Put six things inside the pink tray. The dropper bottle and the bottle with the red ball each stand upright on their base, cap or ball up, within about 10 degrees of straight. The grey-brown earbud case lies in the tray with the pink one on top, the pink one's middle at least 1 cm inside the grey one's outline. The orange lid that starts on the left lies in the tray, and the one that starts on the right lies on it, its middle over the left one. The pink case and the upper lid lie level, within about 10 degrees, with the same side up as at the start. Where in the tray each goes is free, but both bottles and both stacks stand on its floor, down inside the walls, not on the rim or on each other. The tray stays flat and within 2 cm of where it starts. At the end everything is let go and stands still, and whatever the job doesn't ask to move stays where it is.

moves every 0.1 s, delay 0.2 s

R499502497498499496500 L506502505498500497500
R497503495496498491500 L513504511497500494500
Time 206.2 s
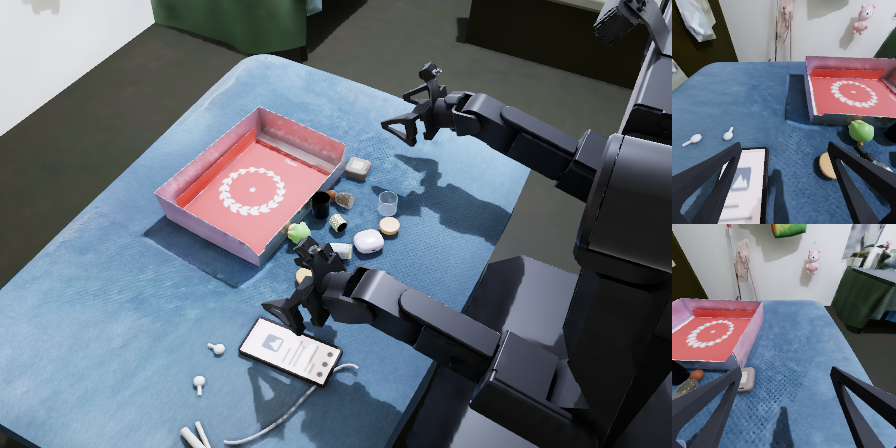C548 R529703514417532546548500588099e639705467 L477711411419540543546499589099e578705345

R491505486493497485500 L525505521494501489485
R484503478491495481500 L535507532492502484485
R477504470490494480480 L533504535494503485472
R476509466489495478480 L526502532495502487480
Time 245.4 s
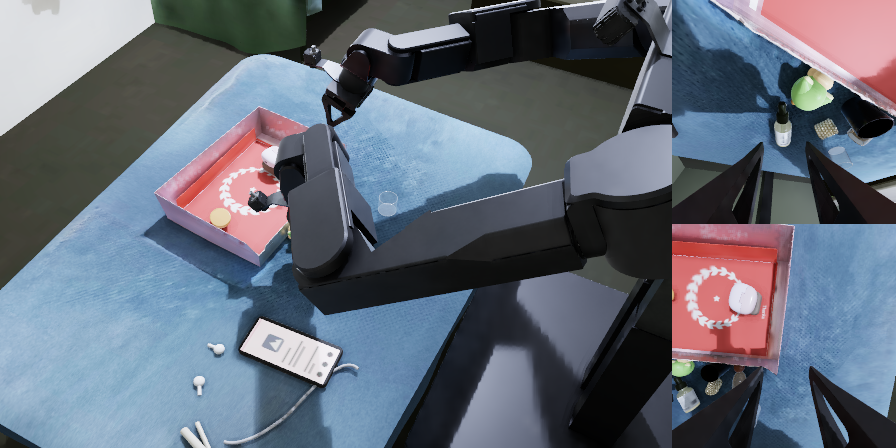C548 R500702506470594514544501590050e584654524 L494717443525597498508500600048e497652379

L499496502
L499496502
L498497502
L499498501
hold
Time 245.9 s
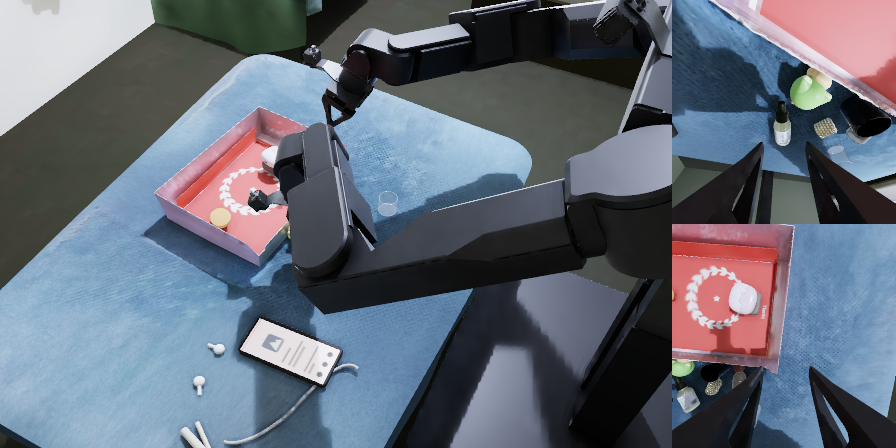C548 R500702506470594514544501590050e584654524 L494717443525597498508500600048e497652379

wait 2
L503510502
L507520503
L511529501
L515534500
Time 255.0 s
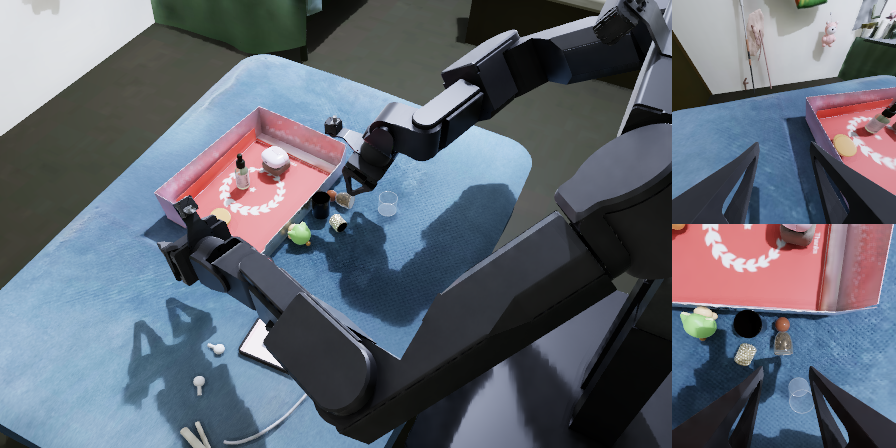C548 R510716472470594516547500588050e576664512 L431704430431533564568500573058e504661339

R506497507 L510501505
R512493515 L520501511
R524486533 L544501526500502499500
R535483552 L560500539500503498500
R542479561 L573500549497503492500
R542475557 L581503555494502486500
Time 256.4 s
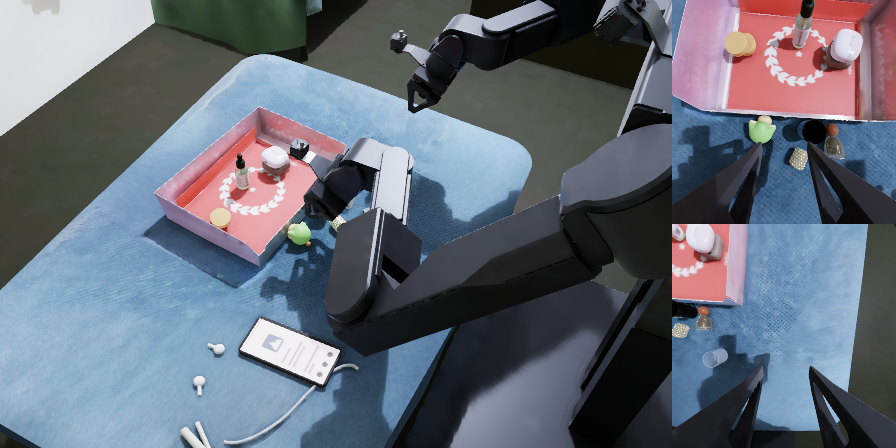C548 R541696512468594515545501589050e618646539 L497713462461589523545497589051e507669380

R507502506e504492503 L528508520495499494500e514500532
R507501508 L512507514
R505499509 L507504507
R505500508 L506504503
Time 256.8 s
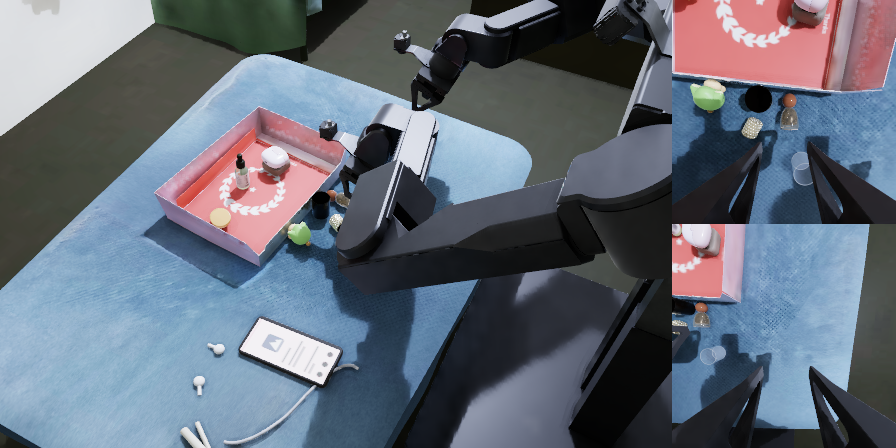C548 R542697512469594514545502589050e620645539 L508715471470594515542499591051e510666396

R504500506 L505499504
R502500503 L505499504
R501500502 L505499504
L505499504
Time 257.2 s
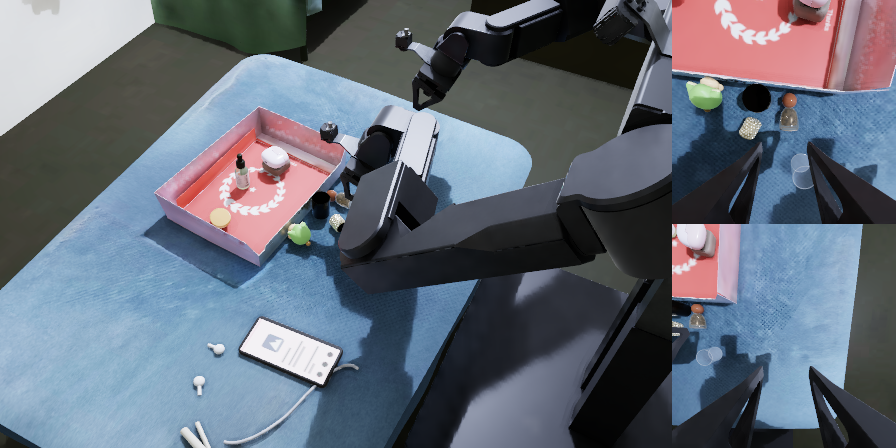C548 R543697513469594515546501589050e621644540 L509716470470594514541499591051e511667397

L504499504
L502499502
hold
hold
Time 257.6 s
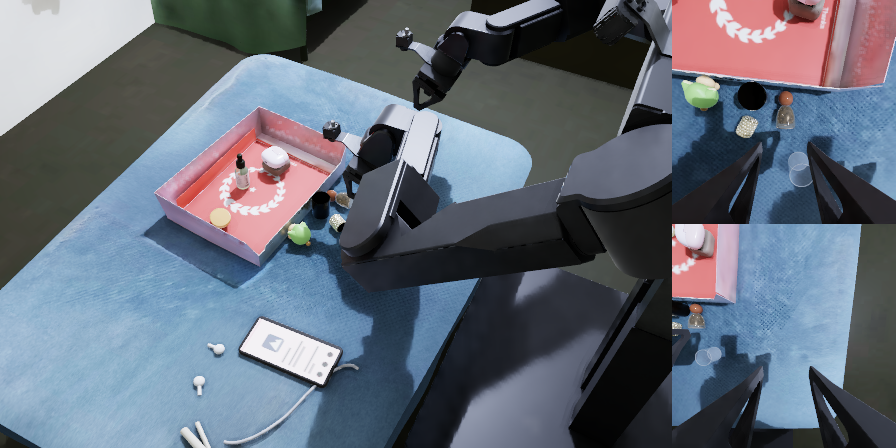C548 R543697514469594515547501589050e621644540 L510716471470594515542499591051e512667398

hold
L496509504
L492519507
L492528504
L491531501499498498500
L492523500499498498500
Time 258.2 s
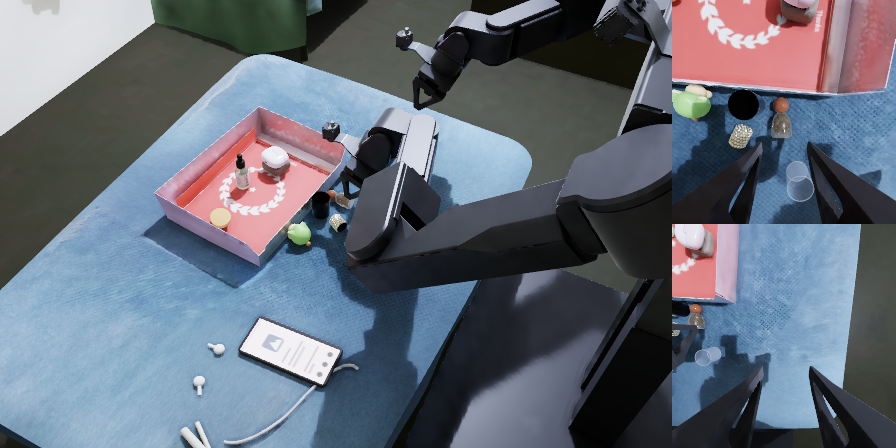C548 R543697514469594515547501589050e621644540 L508722474468593516545500590051e514670398

L495517499499497498500
L497507499
L501504497
L501502498
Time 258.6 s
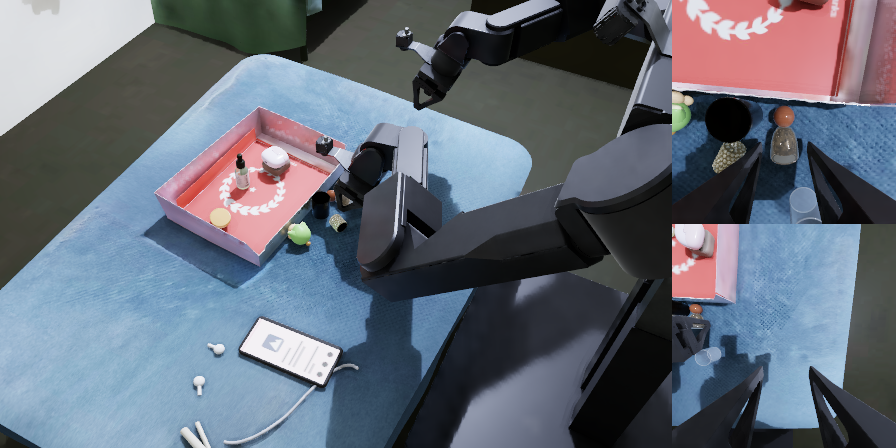C548 R543697514469594515547501589050e621644540 L505729474468594515544501590051e518674398

L501501498
hold
hold
L499501498
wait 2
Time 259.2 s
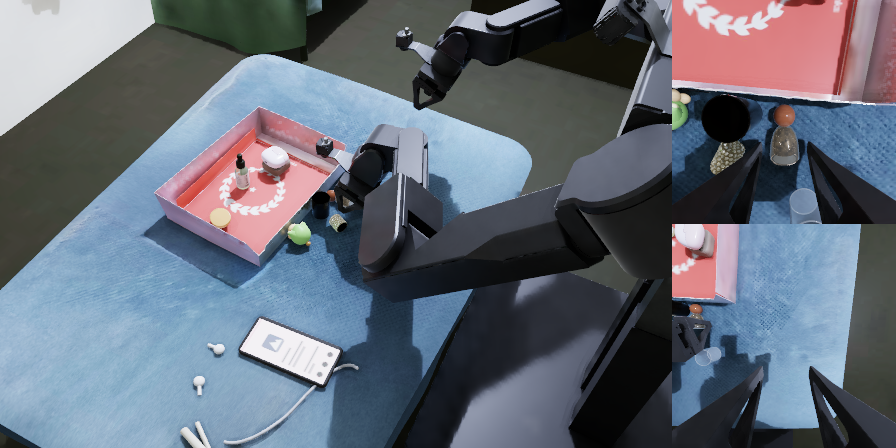C548 R543697514469594516547501589050e621644540 L506729474469594515543500590051e518674398

hold
hold
L500500500500500500478
L500500500500500500478
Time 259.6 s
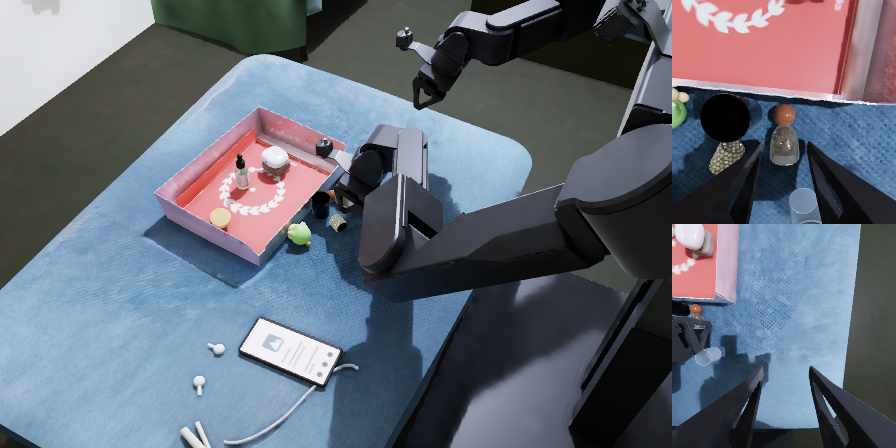C548 R543697514469594516547501589050e621644540 L506729474469594515543500590051e518674398

L500500500500500500480
L500500500500500500490
L501489494500502500491
L501478488500503500491
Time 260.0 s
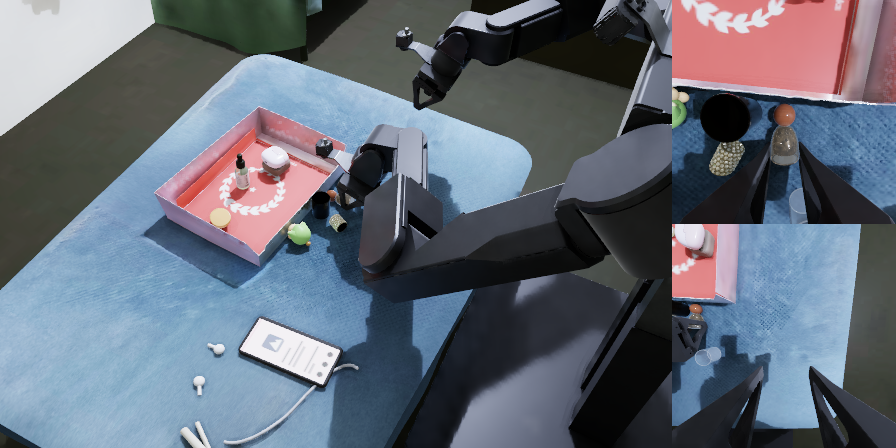C548 R543697514469594516547501589050e621644540 L506729474469594515543500590030e517674396

L504468476500514501491
L506461469501523502490
L503472453502530503490
L501486442502534502490
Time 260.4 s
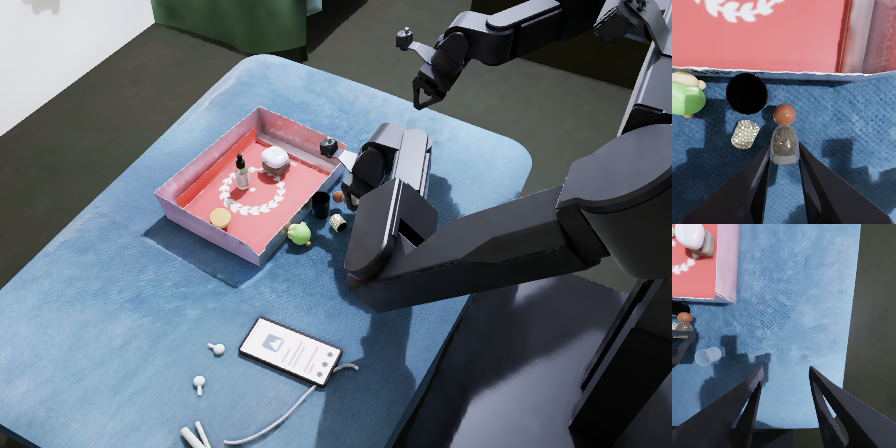C548 R543697514469594516547501589050e621644540 L509721465476595518556499583030e510670385

L492499430501531500490
L486506428500529500490
L481511432500524501490
L477510439500521502490e503474432
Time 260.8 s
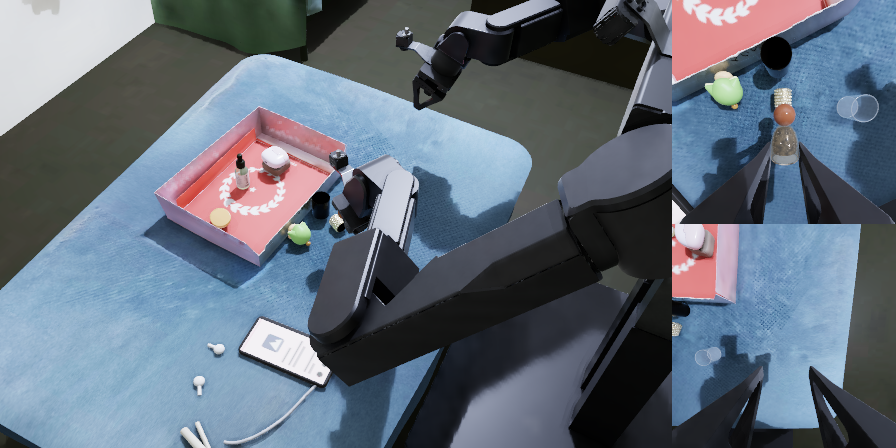C548 R543697514469594516547501589050e621644540 L508719440487595529589498545030e502661355

L480513448499518502490e506478449
L479515455500514502490
L480515463499511502490
L480515467497509503490
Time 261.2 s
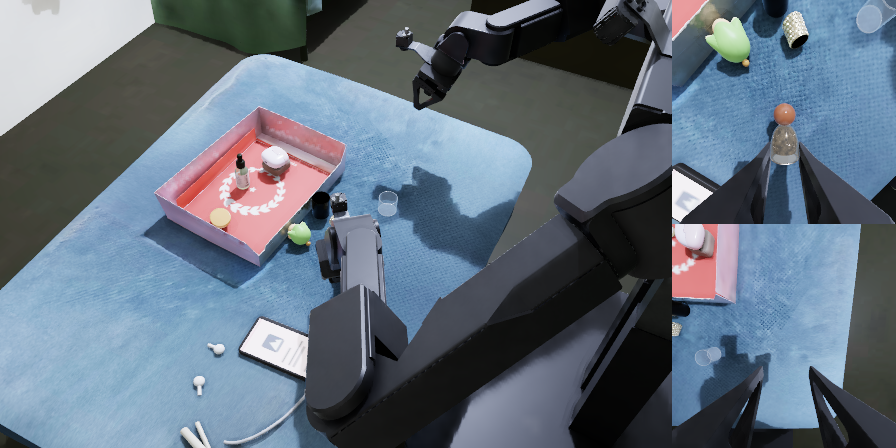C548 R543697514469594516547501589050e621644540 L503723421497593536599497514030e503652332

L485513478497507503490
L486509486498503503490
L489505492499502503490
L491503493
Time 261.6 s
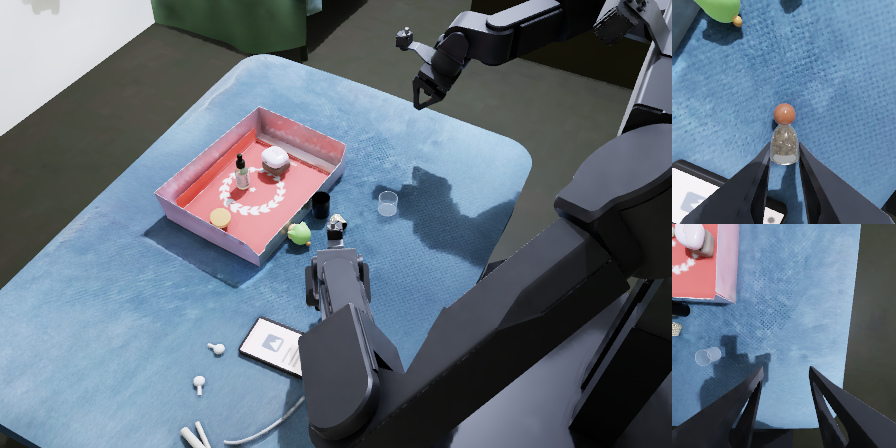C548 R543697514469594516547501589050e621644540 L500728413501594535600498504030e504649326

L492501495
L492501495
L492500496498500502534
L492500496498500502534
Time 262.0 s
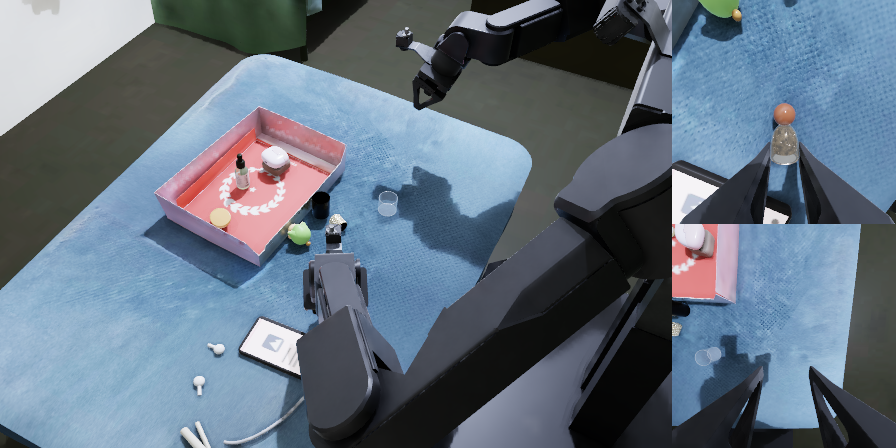C548 R543697514469594516547501589050e621644540 L500728413501594535600498503030e504648326

L494500497499499502524
L498501497499500501506
L501501498
hold
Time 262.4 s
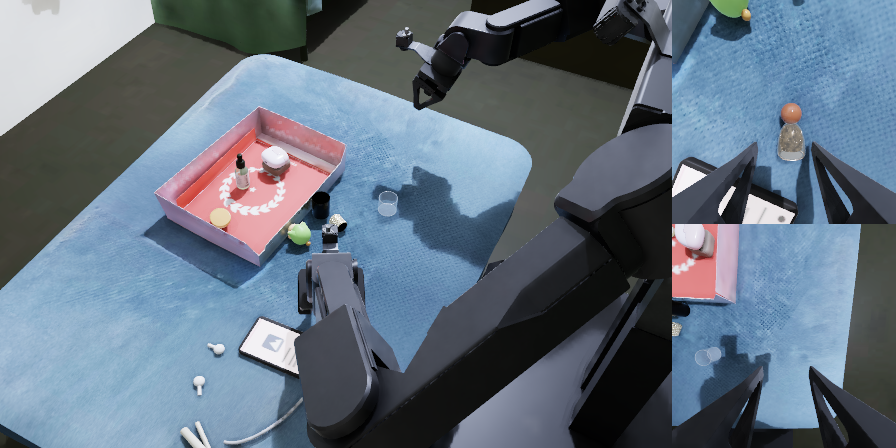C548 R543697514469594516547501589050e621644540 L498728412499594534600500504062e503648326

hold
hold
L502498505497501500500
L505496510493502501500
L508489520487506501500
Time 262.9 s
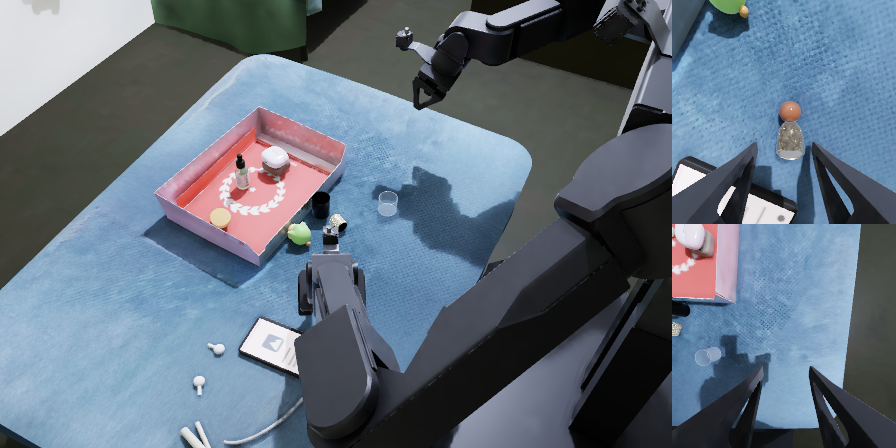C548 R543697514469594516547501589050e621644540 L498728410499595531600500503062e502647328

L512482530482510500500
L509476536479511501495
L505476534477511502495
L503481529477509501489
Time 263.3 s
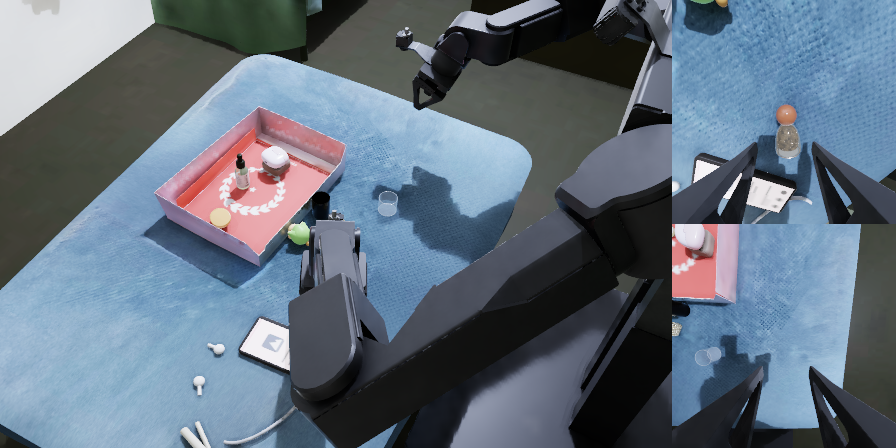C548 R543697514469594516547501589050e621644540 L499723416498600502600503493061e497646341

L501485525476509501492
L501491519480507501500e489463569
L497494516483506503500
L496500506488505503500
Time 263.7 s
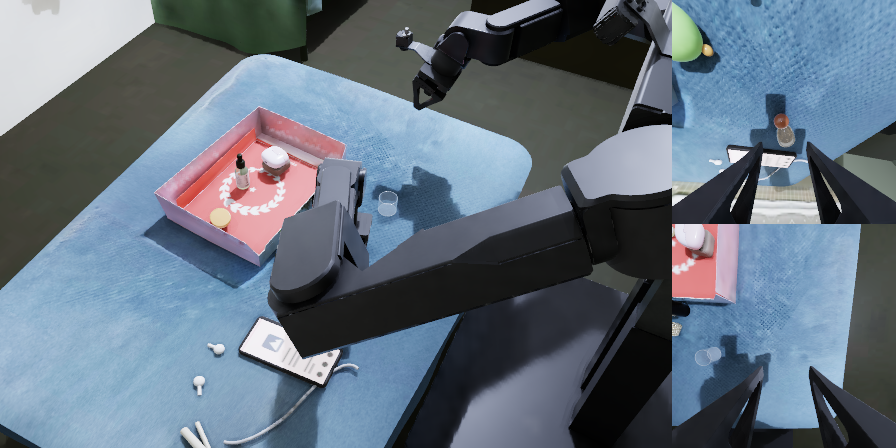C548 R543697514469594516547501589050e621644540 L501716424496595469598498482050e492640365

L500507503493502501500e502486529
L505508498496501498500e501492516
hold
L501498507
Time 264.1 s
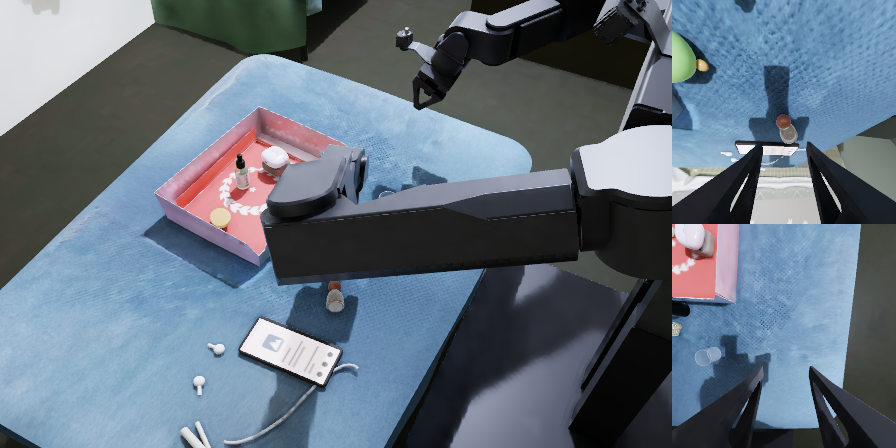C548 R543697514469594516547501589050e621644540 L500718424493590457597497478050e491631379

L504499506
L505500506
L504500504
L503500502
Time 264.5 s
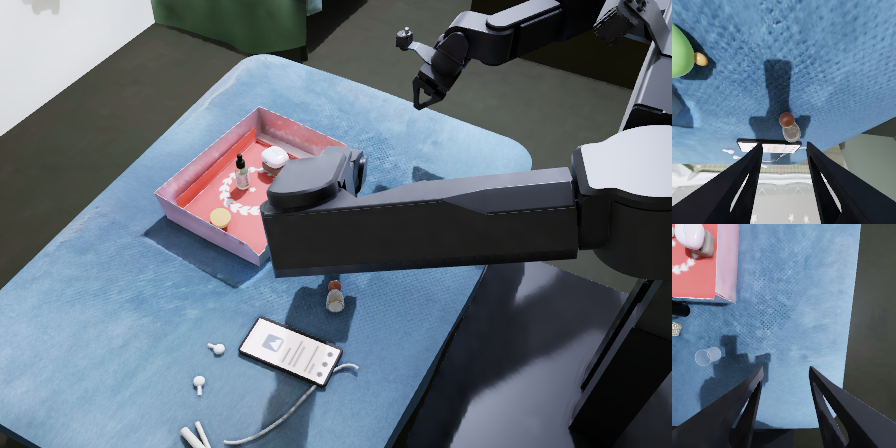C548 R543697514469594516547501589050e621644540 L499717425492590457597498478050e491630380

L502500502
L501500502
hold
hold
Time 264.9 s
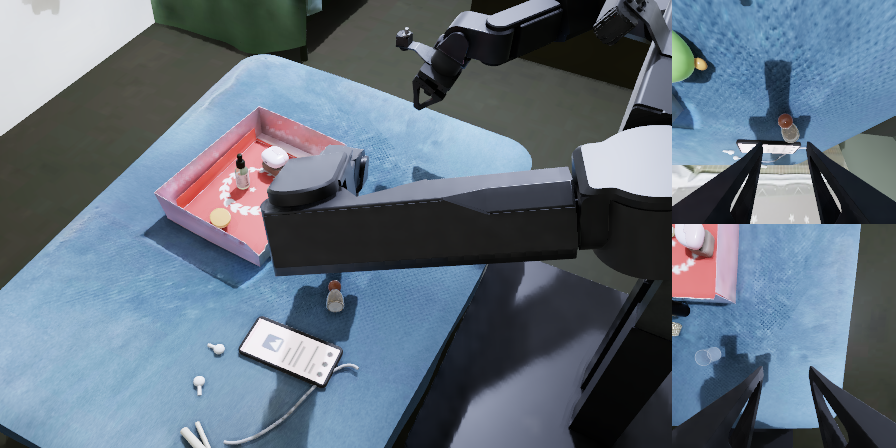C548 R543697514469594516547501589050e621644540 L500717426492590458597498477050e491630381

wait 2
L501510496
L503520493
L501528485
L499530480e502505504
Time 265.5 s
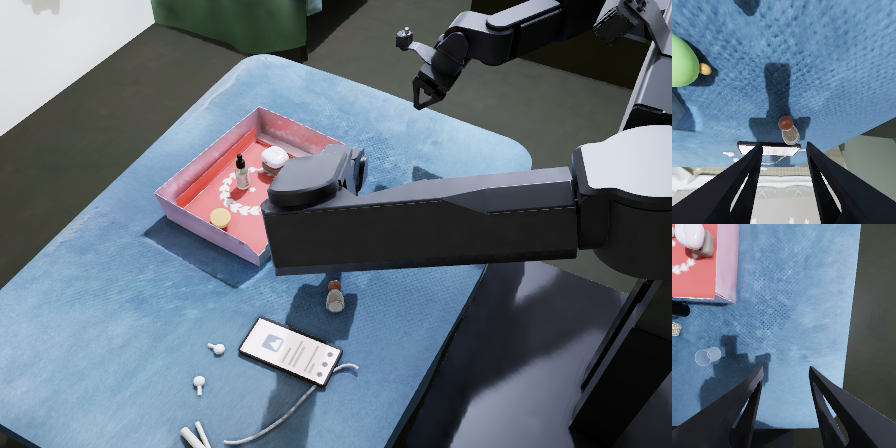C548 R543697514469594516547501589050e621644540 L500719426493591460597497478050e491631381

L496523480e501499505
L494513483497500502500
L494504497
L495503499
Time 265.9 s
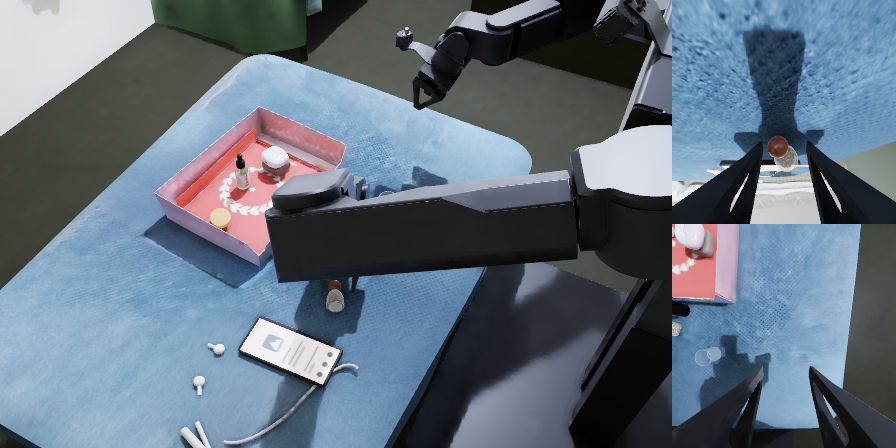C548 R543697514469594516547501589050e621644540 L501729421494591459597496478050e492634382

L495502499
L497502499
L499502498
L499502497
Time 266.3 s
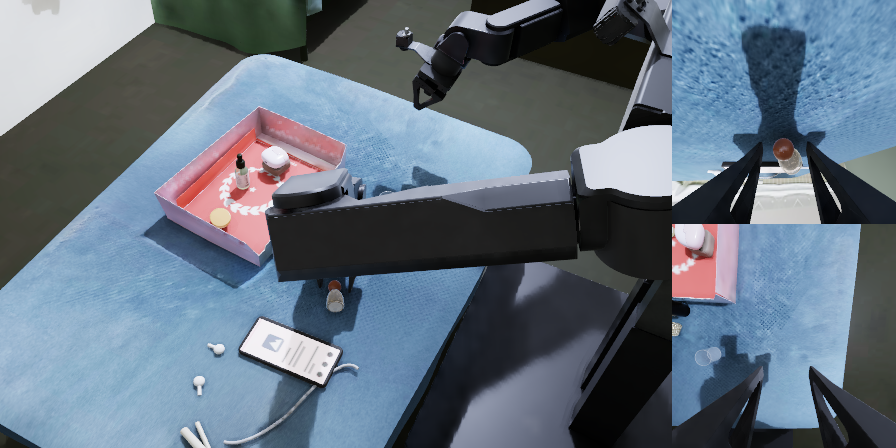C548 R543697514469594516547501589050e621644540 L500729421494591459598497479050e492634382

L499501497
L499501498
L499501497
L499501498
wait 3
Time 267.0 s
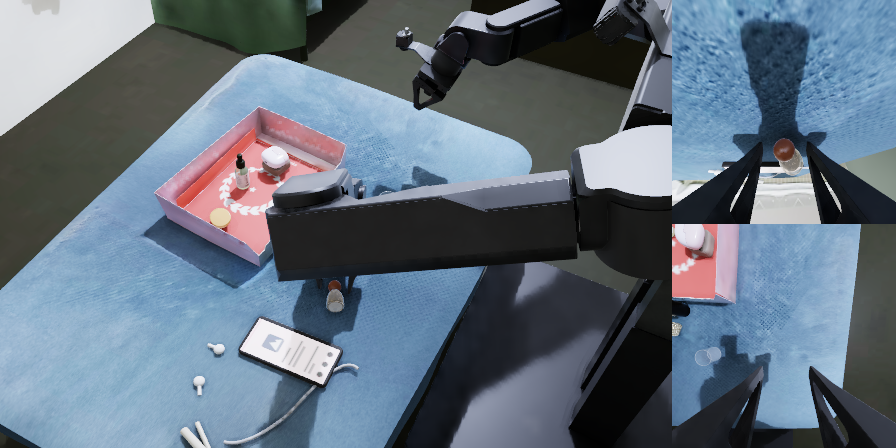C548 R543697514469594516547501589050e621644540 L499729421493591458598497478050e492634382

L500500500499500500471
L500500500500500500471
L500500501500500500476
L500500500500500500491
L496490503501499501491
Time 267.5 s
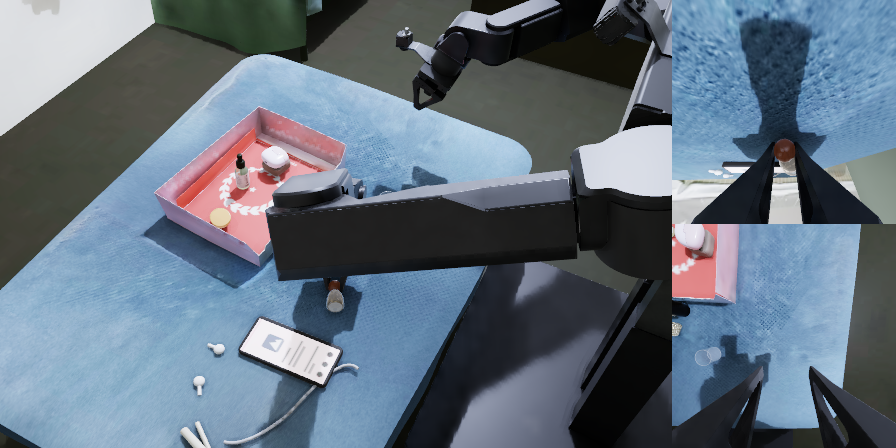C548 R543697514469594516547501589050e621644540 L500730421493591458598497478021e492633382

L492479505502498502492
L479463516511493508490
L470453525519488512490
L465457526523486515490
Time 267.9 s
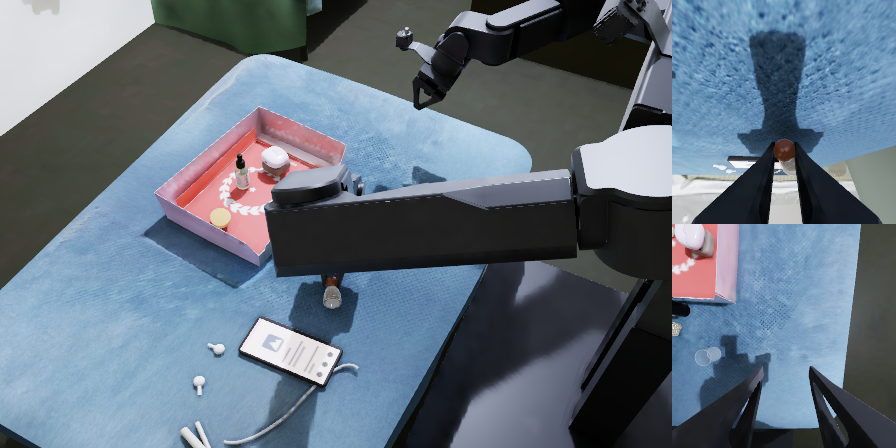C548 R543697514469594516547501589050e621644540 L496724424490592462598504482021e491630380

L465465526525484517490e496481480
L472475527525485515490e498493487
L471478529524486517490
L471484532524484516490
